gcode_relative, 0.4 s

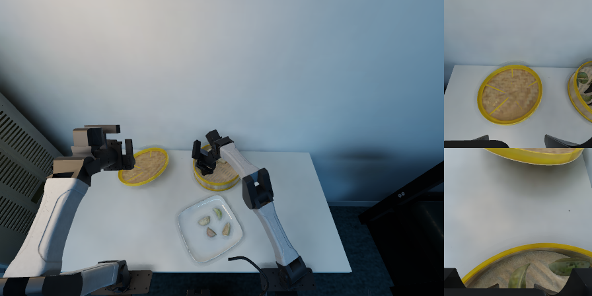R 471 24 41, 0 64 -77, 100 -2 -2, 46. L 337 303 299, 75 1 -67, 2 -100 1, 74. Camera -78 -30 893, 63 -4 -77, -2 -100 3

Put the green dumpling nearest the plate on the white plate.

T1 G91 G1 X0.5 Y0.1 Z-2.3 A-0.1 B0.3 C0.1 S47.0
